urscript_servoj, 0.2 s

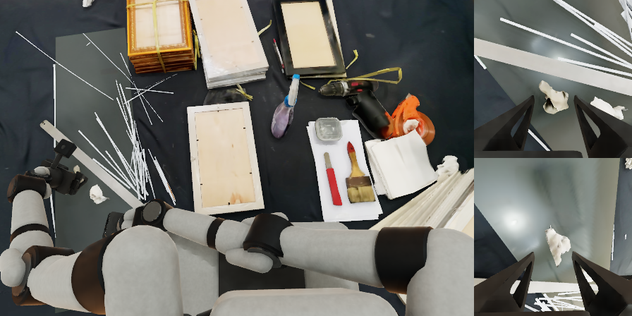R joints 10 -42 -61 -26 -107 -17 -45, 186 380 34, -10 41 -91, 14 91 39, 63. L joints -3 51 0 -57 3 15 -51, 363 551 29, 32 -14 -94, -42 -91 0, 69. Camera 91 78 942, 34 -3 -94, -2 -100 3
servoj([0.1749, -0.7247, -1.0659, -0.4537, -1.8695, -0.2948, -0.7792]) # right
rq_move(75) # right
servoj([-0.0602, 0.8819, 0.0020, -0.9985, 0.0602, 0.2547, -0.8864]) # left
rq_move(59) # left

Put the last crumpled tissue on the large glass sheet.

servoj([0.1647, -0.7148, -1.0836, -0.4648, -1.8475, -0.2925, -0.7658]) # right
rq_move(73) # right
servoj([-0.0615, 0.8814, 0.0047, -0.9897, 0.0556, 0.2504, -0.8898]) # left
rq_move(55) # left
